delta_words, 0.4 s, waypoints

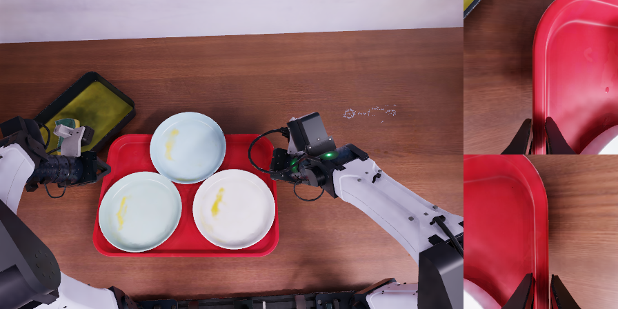R 101 725 249, -37 89 26, 92 39 -5, 10. L -305 727 247, 40 88 27, 90 -43 4, 10. Camera 789, 0 93 37, 100 0 0

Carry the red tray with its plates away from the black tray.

R left 2 up 33 away 11 tipaway 5 tipleft 1 close 10 L left 2 up 35 away 12 tipaway 5 close 10
